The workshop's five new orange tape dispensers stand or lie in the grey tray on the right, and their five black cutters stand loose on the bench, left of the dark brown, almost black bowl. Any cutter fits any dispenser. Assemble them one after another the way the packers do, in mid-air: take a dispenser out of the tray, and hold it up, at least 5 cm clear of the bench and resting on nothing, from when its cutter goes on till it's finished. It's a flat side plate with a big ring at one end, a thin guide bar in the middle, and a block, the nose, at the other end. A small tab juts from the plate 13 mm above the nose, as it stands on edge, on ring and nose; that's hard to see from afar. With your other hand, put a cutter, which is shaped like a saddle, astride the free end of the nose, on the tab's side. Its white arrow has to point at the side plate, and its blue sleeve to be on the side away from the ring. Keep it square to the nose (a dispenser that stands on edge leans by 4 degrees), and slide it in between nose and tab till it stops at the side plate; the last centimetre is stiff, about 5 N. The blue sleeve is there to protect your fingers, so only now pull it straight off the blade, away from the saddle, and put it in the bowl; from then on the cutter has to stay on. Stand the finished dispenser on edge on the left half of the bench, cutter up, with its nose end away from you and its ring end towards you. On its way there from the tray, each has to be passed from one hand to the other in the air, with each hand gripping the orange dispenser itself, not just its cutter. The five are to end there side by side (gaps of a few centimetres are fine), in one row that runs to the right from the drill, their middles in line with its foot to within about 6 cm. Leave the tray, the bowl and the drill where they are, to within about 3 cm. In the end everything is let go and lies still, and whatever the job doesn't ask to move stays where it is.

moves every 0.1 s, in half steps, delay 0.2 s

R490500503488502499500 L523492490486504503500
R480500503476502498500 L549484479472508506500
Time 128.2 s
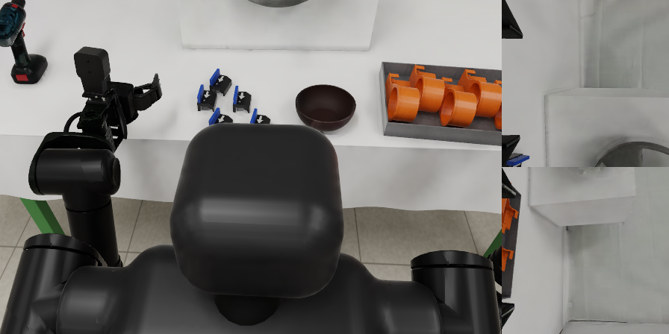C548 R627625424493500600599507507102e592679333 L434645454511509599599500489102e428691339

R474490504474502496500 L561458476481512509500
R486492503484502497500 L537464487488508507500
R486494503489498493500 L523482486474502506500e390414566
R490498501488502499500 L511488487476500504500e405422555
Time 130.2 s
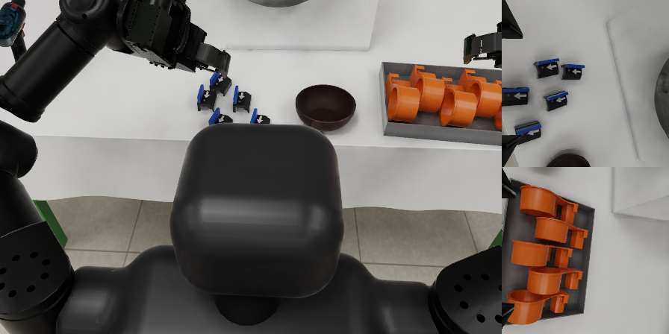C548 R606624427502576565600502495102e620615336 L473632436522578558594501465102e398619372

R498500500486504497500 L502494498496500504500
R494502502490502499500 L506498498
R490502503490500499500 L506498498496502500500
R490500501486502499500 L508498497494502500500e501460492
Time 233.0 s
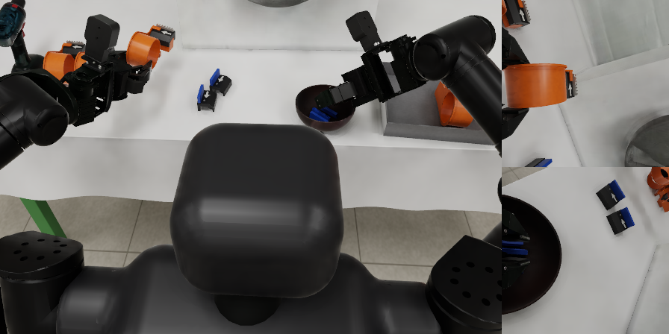C548 R535661445438568538569524568019e604628357 L432646467526525593592522469047e371634341

R500460498 L455518521502488494490
R500462500 L469520516500492496490
R498464500 L475522514500494498490e504520502
R498478498e500472500 L487516509e504518502
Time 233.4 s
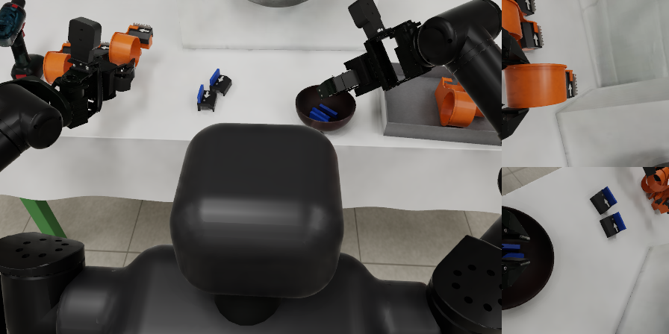C548 R535653445438568539569524568019e603624358 L421649472517523596596517479047e371636340

R500492498e504478496 L488516507
R508506499 L487514509500498498490
R506506500 L487514509500490494490
R504504500 L490516507501484492490
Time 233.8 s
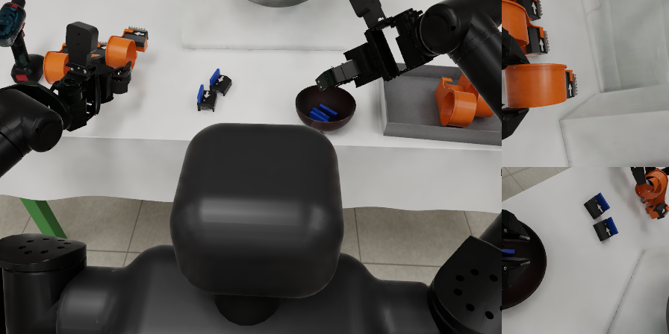C548 R534649445438568538568524569019e602620358 L418653473515523596597516481047e371638341

R504504500 L498510502502490494490
R504504500 L500510502500494496490
R504504500e506486496 L496508504500494496490
R504504498e506484494 L498506504
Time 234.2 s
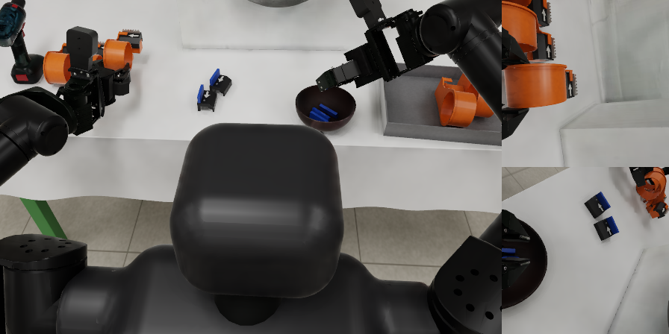C548 R534649445438568538569524569019e603620358 L417655475508522597599512489047e372640341

R506504498 L494508504
R502504498 L494510504
L494510502
L498508500
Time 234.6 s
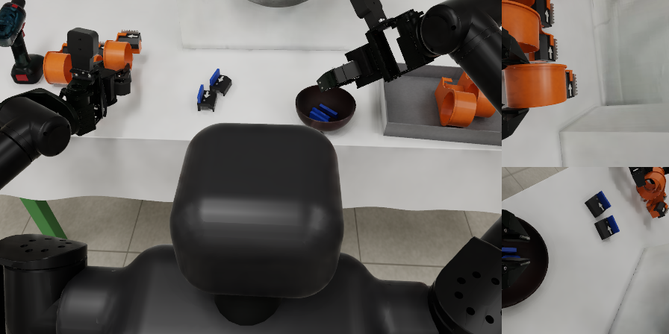C548 R535649445438568538569524568019e603618358 L416656475507522597599510491047e373641342

hold
hold
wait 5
R518502499498496494540 L500518502502502500490
R536502498497490490540 L500536502504504500490
